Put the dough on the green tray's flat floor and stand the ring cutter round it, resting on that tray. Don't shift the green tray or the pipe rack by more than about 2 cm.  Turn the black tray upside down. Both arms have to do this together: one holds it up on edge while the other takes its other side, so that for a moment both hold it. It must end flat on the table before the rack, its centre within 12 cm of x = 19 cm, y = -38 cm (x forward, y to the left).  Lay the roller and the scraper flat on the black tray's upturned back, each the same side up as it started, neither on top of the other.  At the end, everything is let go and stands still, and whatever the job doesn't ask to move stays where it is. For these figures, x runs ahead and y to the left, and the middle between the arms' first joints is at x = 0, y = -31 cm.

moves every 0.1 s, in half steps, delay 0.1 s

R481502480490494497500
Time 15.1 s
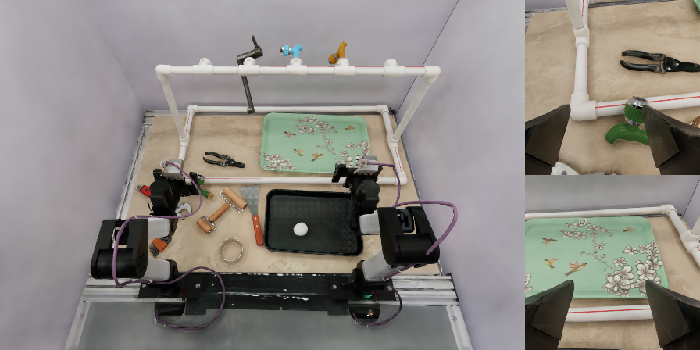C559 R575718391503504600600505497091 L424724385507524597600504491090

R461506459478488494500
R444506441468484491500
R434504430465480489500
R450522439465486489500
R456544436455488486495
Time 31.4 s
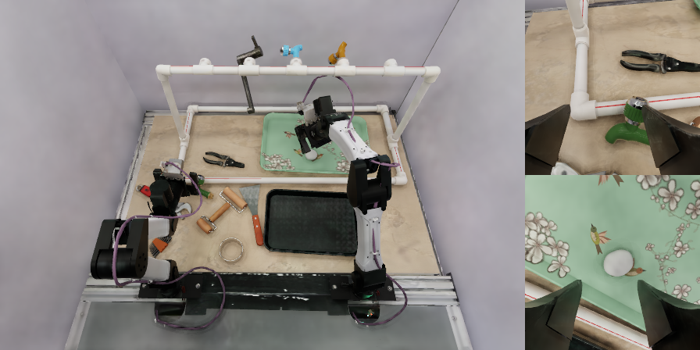C559 R541728416474585545587501549070 L424724385507525597600504492090

R453486416492486498500
R461504418492490498506
R460502420494490499506
R452496411496490500505
R456480436502492501500
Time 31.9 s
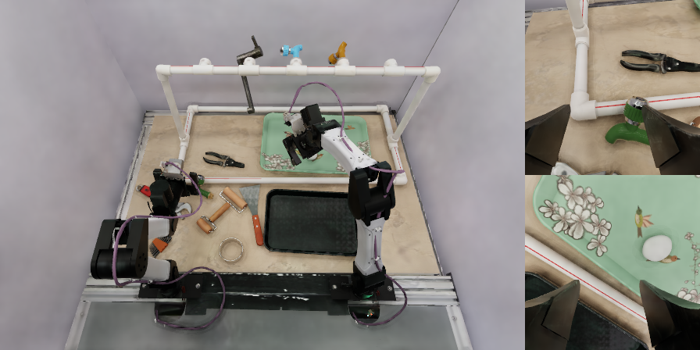C559 R532727401471588538582502558076 L424724385507525597600504492090

R450476439505494503500
R452480436505496503500
R450490421503496502500
R462490437
R457486439504496500500
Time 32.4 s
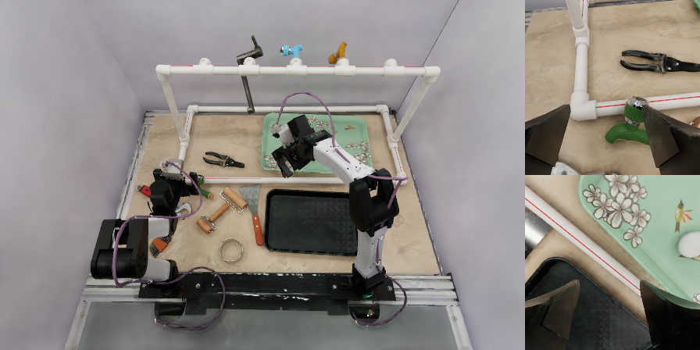C559 R521726388467588535576503565076 L424724385507525597600504492090

R457486441506496501500
R454492428504496500500
R466492439
R459490438503498502506
R459490438503498502506
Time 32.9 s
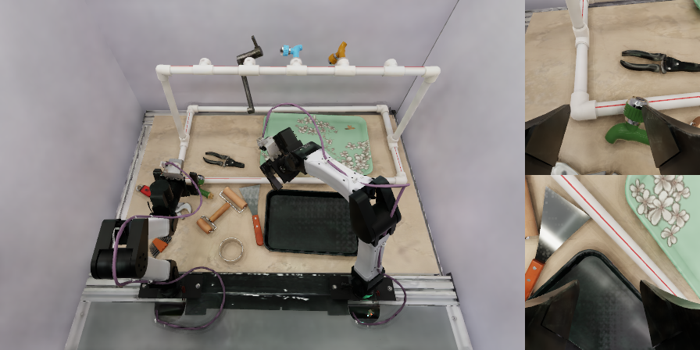C559 R511726377464587533571502570077 L424724385507525597600504492090

R455494426502496501500
R466492439
R463492435503498502500
R465494436503498502500
R460496424502498501500
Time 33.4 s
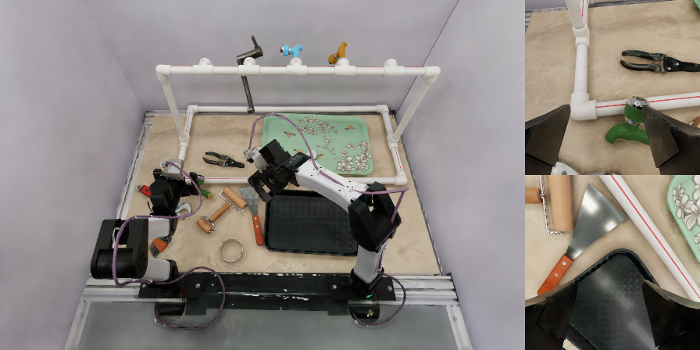C559 R503726366462587531566502575082 L424724385507525597600504492090

R466494439
R464494438502498501500
R467496437502498501500
R463496428504498500500
R470496439
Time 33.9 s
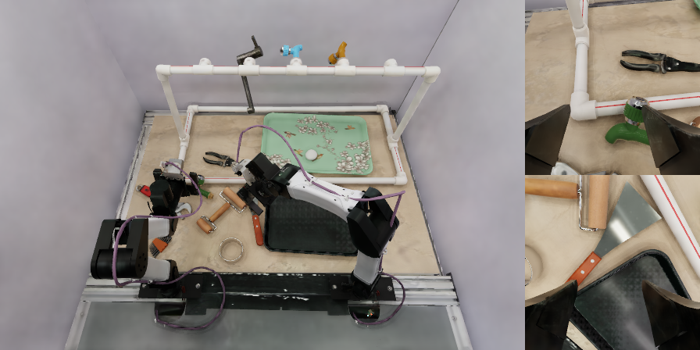C559 R494726355460587528561503579082 L424724385507525597600504492090

R468496436503498502506
R467494440503500502506
R462496433503498502500
R472496445
R466496442502498501500
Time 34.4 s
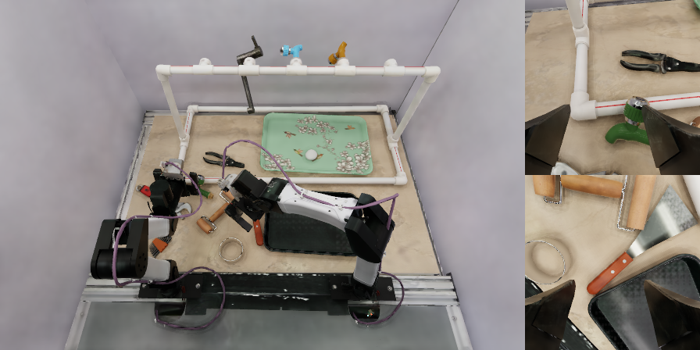C559 R484726342458587526555502584087 L424724385507525597600504492090

R464498443503500499500
R454498435503498499500
R461500448
R466518451501498498500
R476532461500502496500
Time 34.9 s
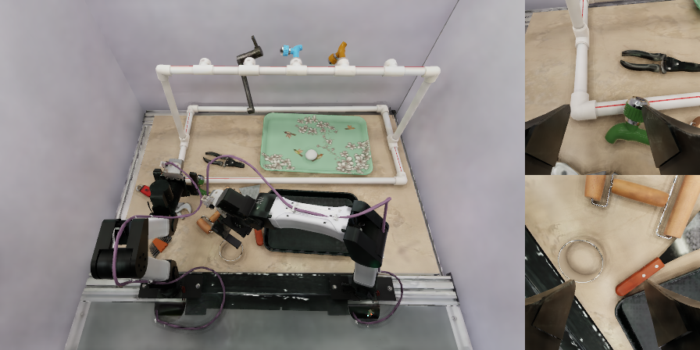C559 R475724330454586523548503588087 L424724385507525597600504492090

R474536465500502496500
R472534464502500497500
R473526466
R480514482
R483512490503504502500
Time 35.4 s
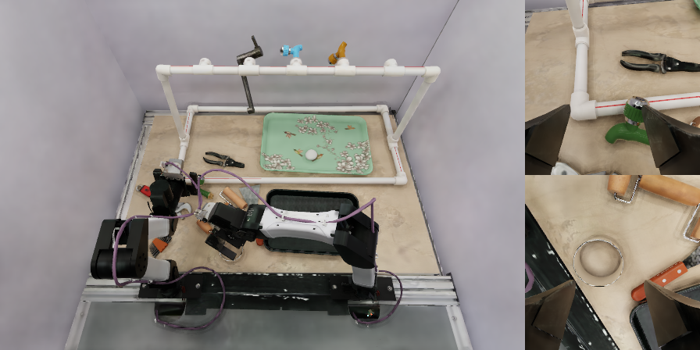C559 R472730323456587520545502589087 L424724385507525597600504492090

R485514494503504502500
R486518492
R488522489
R491524488503502499500
R491526488
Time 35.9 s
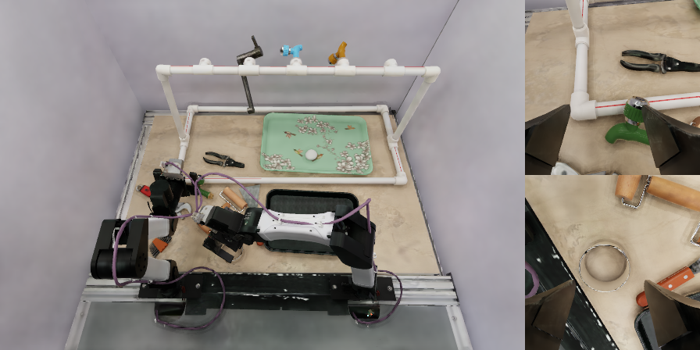C559 R469731322454587520544503590087 L424724385507525597600504492090

R496526491
R500524491
R503520495
R505518496
R505518496502504497500
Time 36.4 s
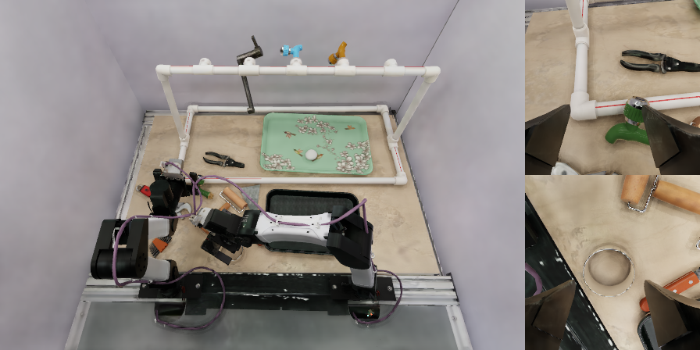C559 R468732321453586520543503590087 L424724385507525597600504492090

R507518495502504497500
R507518495
R509516496
R508512498
R504506500
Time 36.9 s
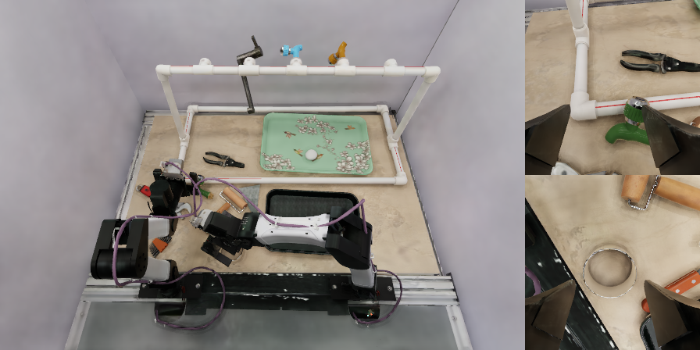C559 R468734320454586521545502590087 L424724385507525597600504492090

hold
hold
hold
R504514498
R505530496
R505544496
